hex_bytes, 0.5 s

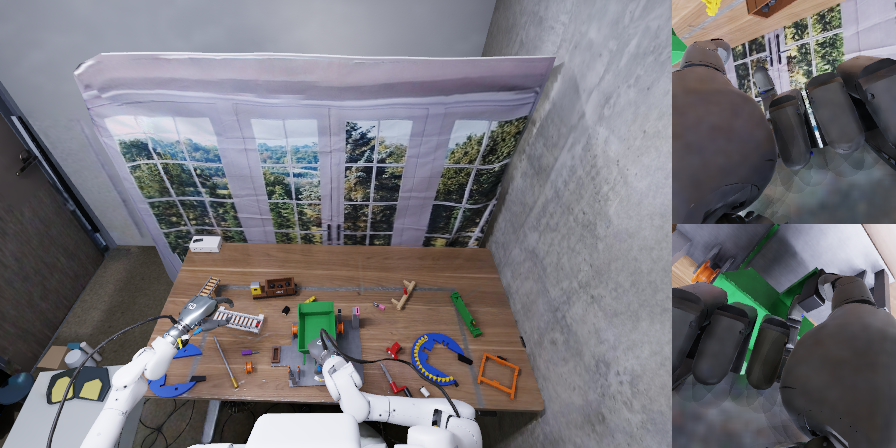R -78 1183 500, 11 99 1, 6 0 -100, 17, tips -68 -149 224, -68 -174 226, -35 -148 128, -15 -150 123, 1 -156 117. L -378 1077 635, 46 81 37, -3 -40 92, 28, tips -56 152 219, -57 189 220, -27 155 120, -5 155 118, 13 161 109. Camera 1312, -1 71 70, 100 1 0

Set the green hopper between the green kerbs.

7C28169F67EA80480AFFF800800800800800800800800800800800800800800800800800800800800800B1D800800800800800800800800800800800800800800800
